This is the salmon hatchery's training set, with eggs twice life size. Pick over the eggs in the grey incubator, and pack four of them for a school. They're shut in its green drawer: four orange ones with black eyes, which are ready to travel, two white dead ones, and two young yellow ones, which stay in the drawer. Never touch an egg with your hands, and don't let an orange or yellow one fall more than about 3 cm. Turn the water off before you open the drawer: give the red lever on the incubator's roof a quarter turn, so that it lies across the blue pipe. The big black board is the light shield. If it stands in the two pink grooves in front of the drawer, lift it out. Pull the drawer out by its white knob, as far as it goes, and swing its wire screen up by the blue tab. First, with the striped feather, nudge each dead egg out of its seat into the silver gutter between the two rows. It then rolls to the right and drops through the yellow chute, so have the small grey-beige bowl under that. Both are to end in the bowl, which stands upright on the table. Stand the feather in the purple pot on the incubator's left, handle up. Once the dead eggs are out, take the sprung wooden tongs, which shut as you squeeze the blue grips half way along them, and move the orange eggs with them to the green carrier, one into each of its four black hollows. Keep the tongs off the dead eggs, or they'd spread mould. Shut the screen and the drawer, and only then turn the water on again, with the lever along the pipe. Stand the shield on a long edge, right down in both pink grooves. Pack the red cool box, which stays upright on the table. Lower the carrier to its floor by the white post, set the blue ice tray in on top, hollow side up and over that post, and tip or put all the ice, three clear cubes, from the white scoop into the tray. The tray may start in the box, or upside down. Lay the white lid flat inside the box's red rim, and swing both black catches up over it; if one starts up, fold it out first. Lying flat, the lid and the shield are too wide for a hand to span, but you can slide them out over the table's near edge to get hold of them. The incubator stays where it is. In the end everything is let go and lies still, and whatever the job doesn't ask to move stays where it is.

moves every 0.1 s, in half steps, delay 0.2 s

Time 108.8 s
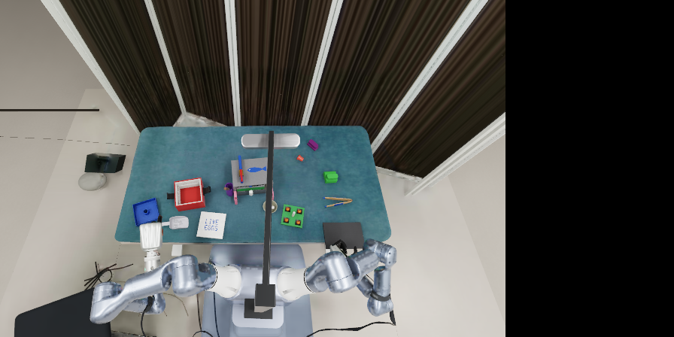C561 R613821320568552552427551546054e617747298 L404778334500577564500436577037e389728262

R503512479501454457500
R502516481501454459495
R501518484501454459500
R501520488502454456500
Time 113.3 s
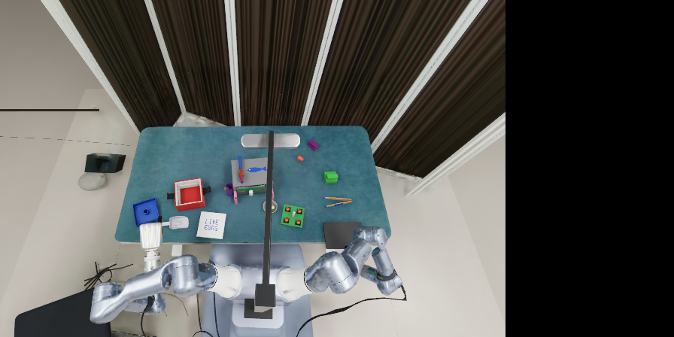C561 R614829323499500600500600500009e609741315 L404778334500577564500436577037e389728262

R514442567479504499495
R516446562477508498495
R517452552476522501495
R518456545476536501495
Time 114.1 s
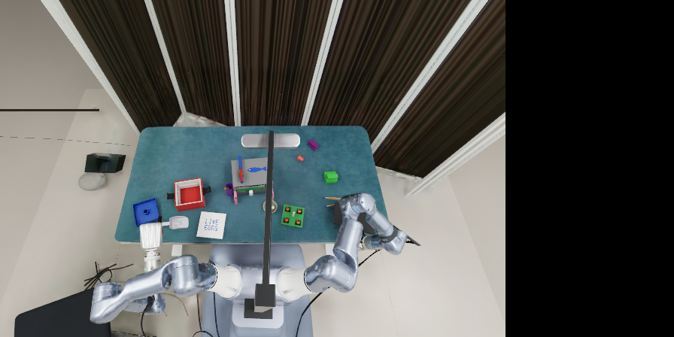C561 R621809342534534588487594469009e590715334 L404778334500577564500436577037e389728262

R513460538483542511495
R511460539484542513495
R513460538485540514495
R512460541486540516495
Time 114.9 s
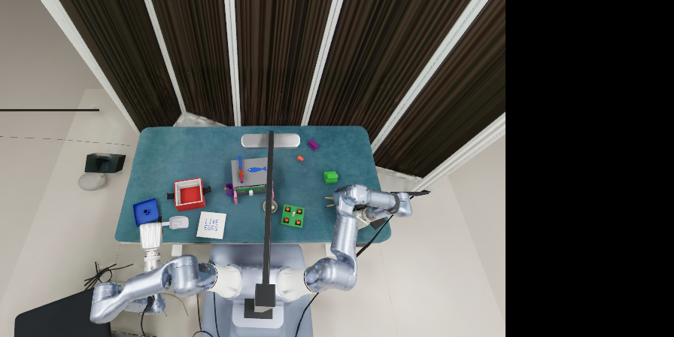C561 R627797355571560538448580471009e583706336 L404778334500577564500436577037e389728262

R514500513499550507495e507490496
R513502503501550506495e504486495
R510500497501552506495
R504500500502550508495
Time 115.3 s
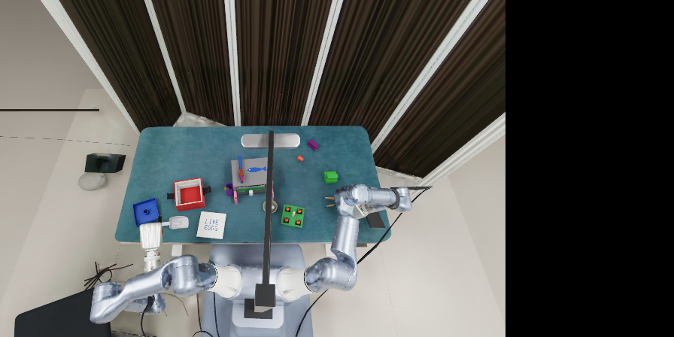C561 R630797358576564509436577492009e584705336 L404778334500577564500436577037e389728262

R502500499502550508495
R499500498501552506495
R496500497503552505495
R495502498504550507495
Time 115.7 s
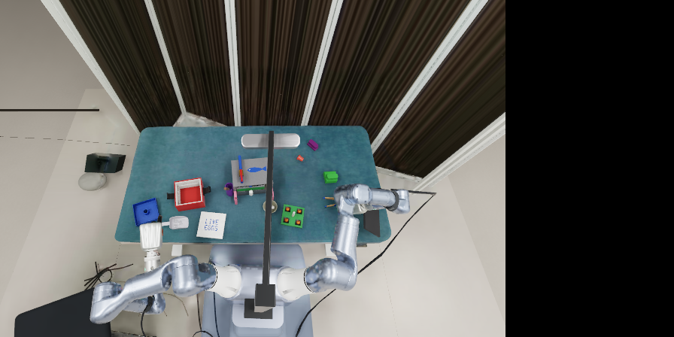C561 R631796357571568480434573518009e582703336 L404778334500577564500436577037e389728262

R495502496504550507495
R496502497505550506495
R496502497507552505495
R496502497508552507495
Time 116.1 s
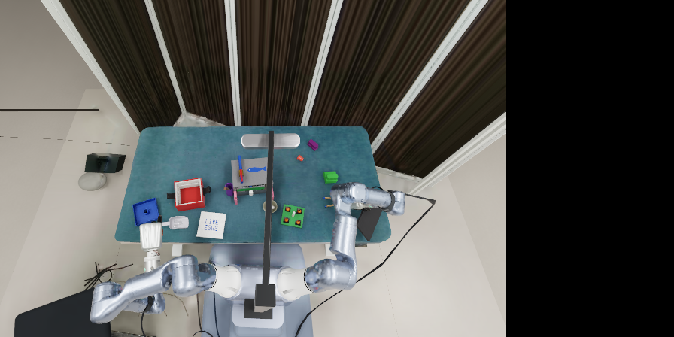C561 R631797357555572458442569543009e579701336 L404778334500577564500436577037e389728262

R495502498512550510495
R495502498514548511495
R495502498519548511495
R495504498522548511495
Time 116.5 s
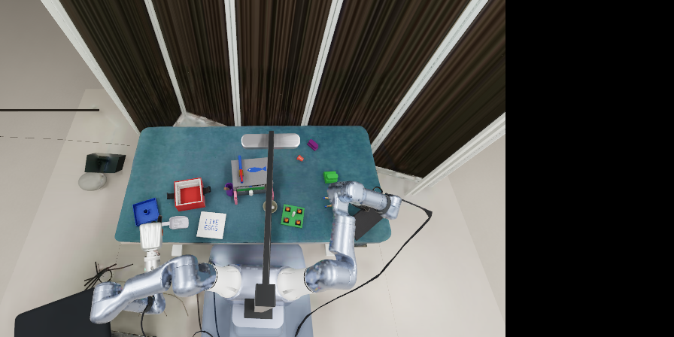C561 R630797357533579448458562567009e577699336 L404778334500577564500436577037e389728262

R495504498523548511495
R495504498524548508495
R494504496526548507495e502488495
R492504497526546507495e501494497
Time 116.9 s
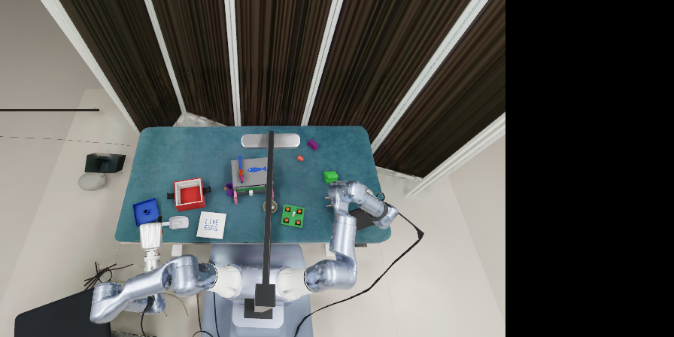C561 R630797358511589455481546587009e578697335 L404778334500577564500436577037e389728262

R492504497537530506495
R494504501547512503495
R495508494547506505495
R498506496547504505495
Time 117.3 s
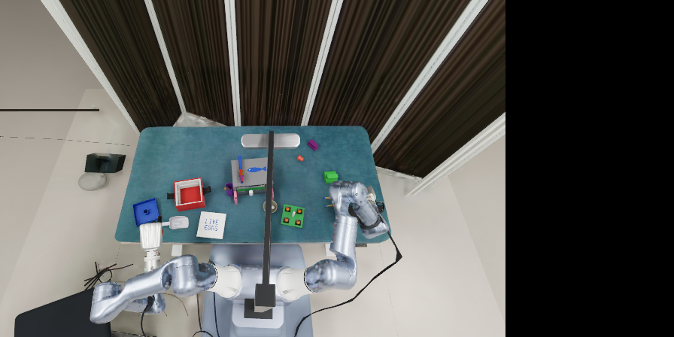C561 R629797359502598479499521598009e583701335 L404778334500577564500436577037e389728262

R496506497529502503495
R498506496510502502495
hold
hold
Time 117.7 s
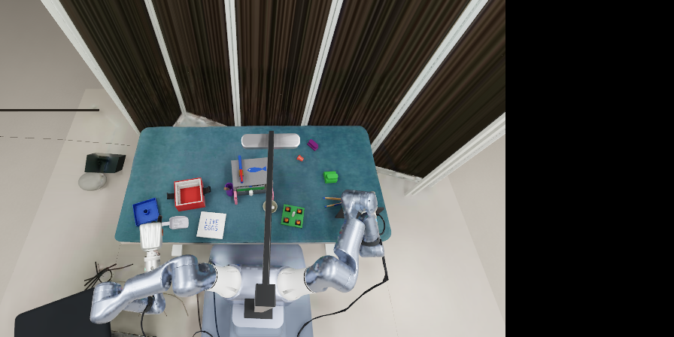C561 R629797359500600500500500600009e593712333 L404778334500577564500436577037e389728262

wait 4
R462498508505498497495
R424496519513498495495
R389498525518496500495
R386498527518498500495
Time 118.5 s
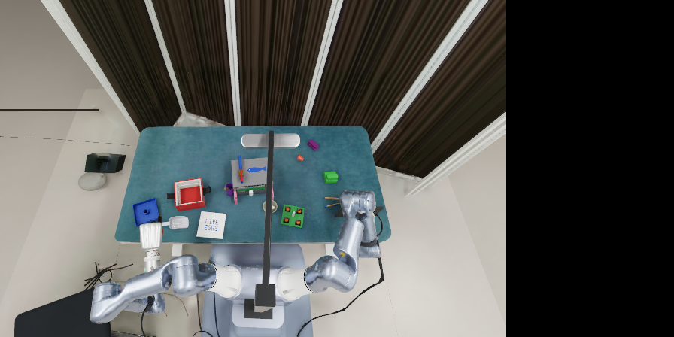C561 R623797360503600505500495600009e590715334 L404778334500577564500436577037e389728262

R383498526517498498495
R383498526517498498495e454538510
R384498523511498499495e451526509
R386496522508500503495
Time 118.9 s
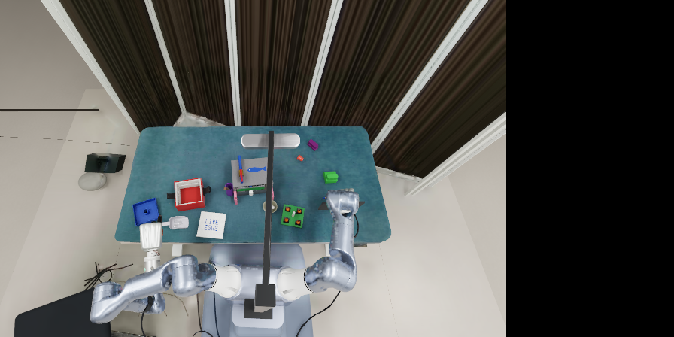C561 R601796366508598517498483598009e580722338 L404778334500577564500436577037e389728262

R382492520502498504495
R381490518
R380488516497496504495
R380488512496494506495
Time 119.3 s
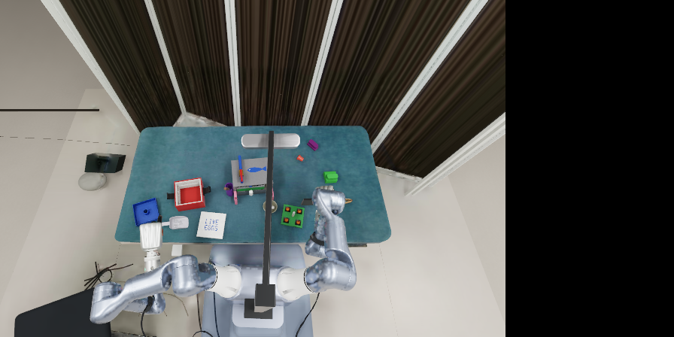C561 R580794370508598520498480598009e569723339 L404778334500577564500436577037e389728262

R382486511496494506495
R384486510498494505495e416468489
R382486511500494504495e413470484
R381484509501494502495
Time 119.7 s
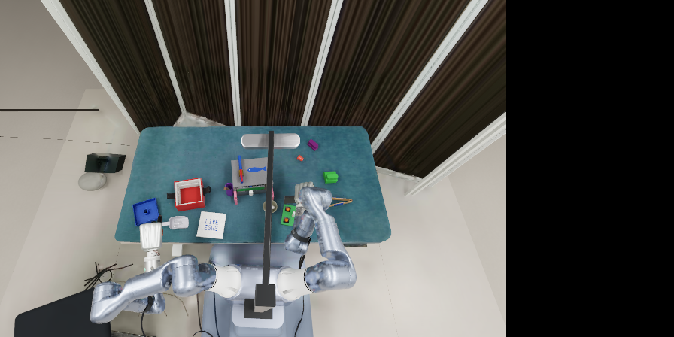C561 R558791372505598518496483598009e555718338 L404778334500577564500436577037e389728262

R381484509500494504495
R381486509500494504495
R384486510503496505495
R384488510505496504495e433490465
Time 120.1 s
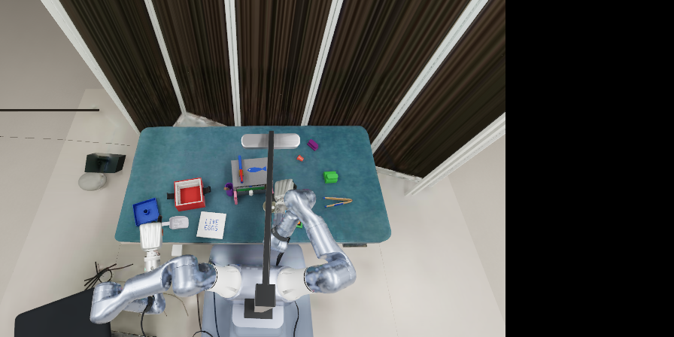C561 R535788374505598518492483598009e541714334 L404778334500577564500436577037e389728262

R391490511504496503495e436496463
R393490514505496502495
R408492513506498504495
R420494510506498504495
